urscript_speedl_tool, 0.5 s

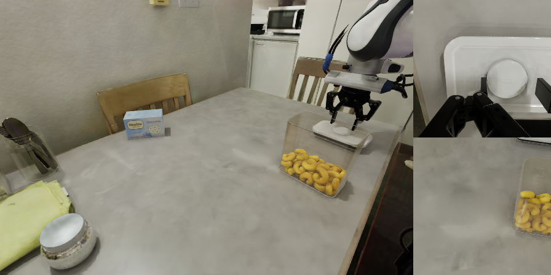R 443 314 598, 0 100 0, -64 0 77, 60. Camera 374, -1 51 86, 100 2 0

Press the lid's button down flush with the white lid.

speedl(in_tool([-0.001, 0.000, 0.000, 0.00, 0.00, 0.00]), a=5)
rq_move(80)
